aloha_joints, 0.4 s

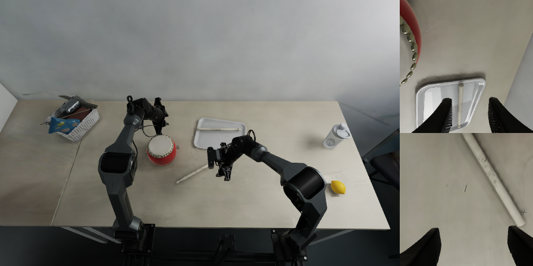R joints 30 107 -72 21 50 -70, 276 -18 108, 0 34 -94, 100 8 3, 67. L joints -2 113 -93 -23 53 -83, 474 225 178, 39 -30 -87, 92 10 38, 35. Camera -144 35 1022, 55 3 -84, 4 -100 -1
[-0.031, 1.967, -1.618, -0.394, 0.931, -1.456, 0.35, 0.517, 1.860, -1.252, 0.374, 0.881, -1.224, 0.67]

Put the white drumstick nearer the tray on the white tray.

[0.017, 1.923, -1.568, -0.383, 0.930, -1.413, 0.36, 0.575, 2.287, -1.748, 0.465, 1.100, -1.648, 0.56]
